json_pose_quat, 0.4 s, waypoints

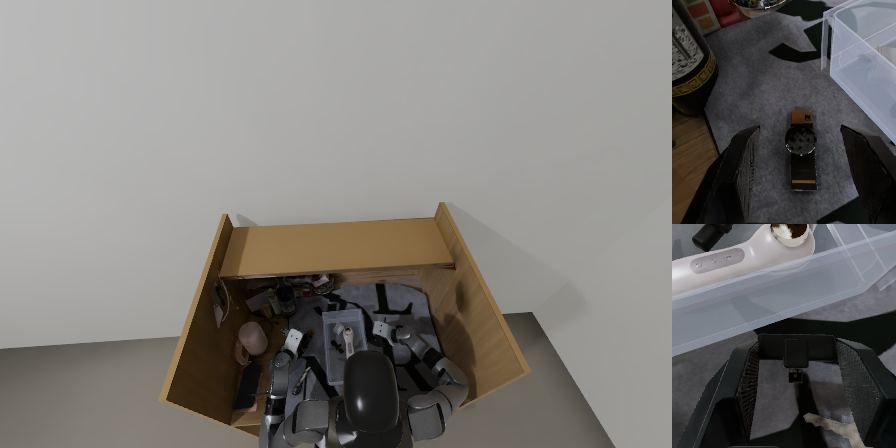R 295 -58 54, 24 70 -68, 96 -26 8, 42. L 280 214 97, 78 -30 -55, -41 -91 -8, 49. Camera -93 65 1111, 69 2 -72, 1 -100 -2
{"right": {"position": [0.295, -0.058, 0.054], "rotation": [0.215, -0.716, -0.570, -0.340], "gripper": 0.042}, "left": {"position": [0.280, 0.214, 0.097], "rotation": [0.065, 0.857, -0.204, 0.469], "gripper": 0.049}}

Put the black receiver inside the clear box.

{"right": {"position": [0.277, -0.050, 0.114], "rotation": [0.222, -0.696, -0.618, -0.291], "gripper": 0.000}, "left": {"gripper": 0.050}}
